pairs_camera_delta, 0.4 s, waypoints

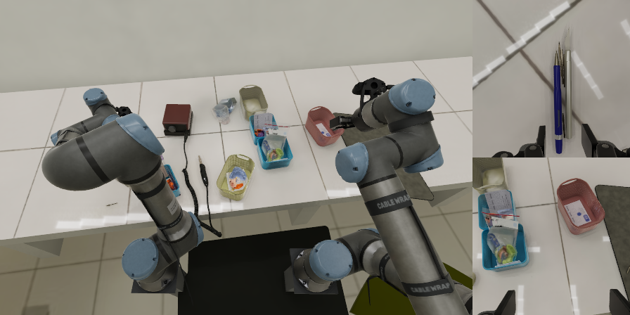R 364 -97 822, -1 10 100, 100 1 1, 88. L -517 -53 1162, -1 54 84, 86 43 -27, 38. Camera 1040, 1 -54 -84

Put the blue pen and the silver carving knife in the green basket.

L: position x=+14 y=+20 z=+57 rotation rx=-0.1 ry=-0.2 rz=-0.4 grip=+1
